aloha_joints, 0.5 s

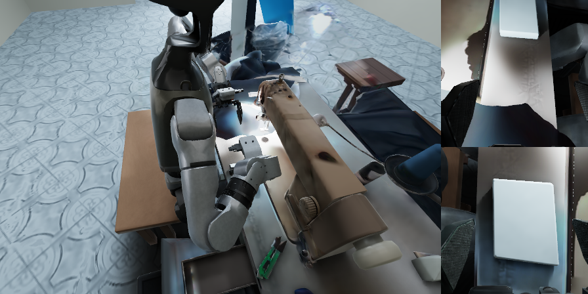R joints -3 -59 18 -46 2 42 65, 140 -101 54, -2 55 -84, 100 2 -1, 82. L joints -34 96 -68 -40 -40 -4 -26, 132 69 87, 3 -79 -62, -100 -4 0, 82. Camera -14 -414 587, 15 61 -78, 97 -24 0
[-0.586, 1.675, -1.186, -0.692, -0.703, -0.066, -0.456, 0.99, -0.059, -1.025, 0.309, -0.802, 0.031, 0.729, 1.137, 0.99]

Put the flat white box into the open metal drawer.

[-0.582, 1.679, -1.188, -0.694, -0.707, -0.062, -0.455, 1.00, -0.185, -1.007, 0.481, -0.774, -0.063, 0.801, 1.130, 1.00]
